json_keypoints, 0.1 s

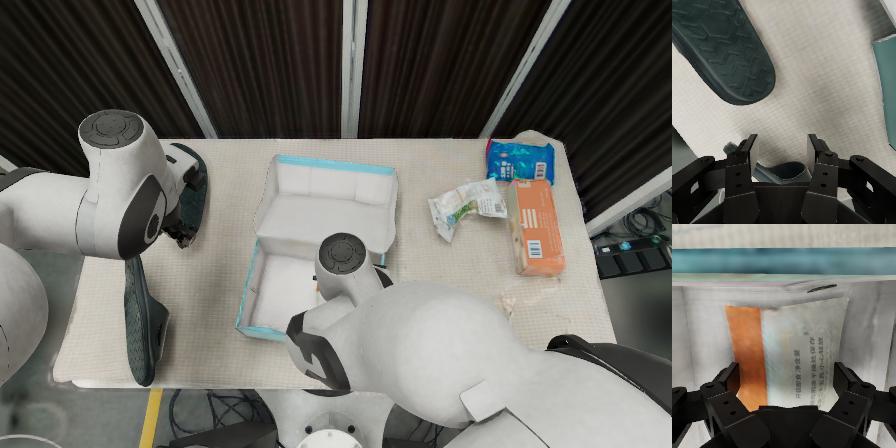R 378 6 19, 0 0 -100, -100 4 0, 80. L 437 341 185, -4 16 -99, -39 -91 -13, 44. Camera 189 -9 903, 39 5 -92, 11 -99 -1
{"right": {"points": [378.1, 6.9, 139.1, 427.9, 4.4, 19.0, 327.9, 8.5, 19.1]}, "left": {"points": [442.3, 322.0, 303.5, 424.9, 311.8, 181.0, 449.5, 370.2, 189.3]}}

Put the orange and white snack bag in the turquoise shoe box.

{"right": {"points": [378.3, 8.6, 135.1, 430.6, 6.0, 15.0, 325.7, 10.3, 15.2]}, "left": {"points": [442.3, 322.0, 303.4, 424.8, 311.8, 180.9, 449.5, 370.3, 189.2]}}
